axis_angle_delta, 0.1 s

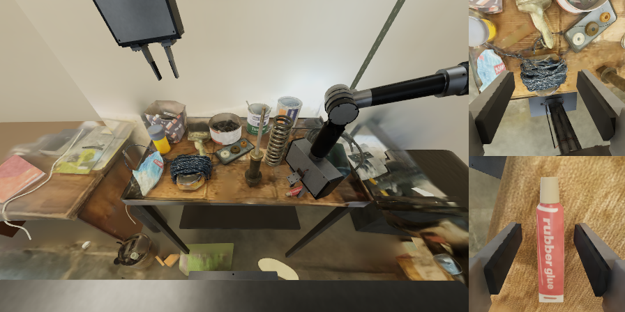R 418 -209 28, -1 3 -100, 94 35 0, 35. L 605 183 323, 0 -14 -99, -6 -99 14, 43. Base. Head 0 48. Camera 144 -2 496, 67 0 -74, 0 -100 0

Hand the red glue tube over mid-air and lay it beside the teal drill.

right position: -0.1 -0.1 3.3; rotation: -0.58 0.76 0.29 0.2; gripper: 3.5
left position: 0.0 0.0 0.0; gripper: 4.4
base: 0.0 0.0 0.0
head: 0.0 -0.1
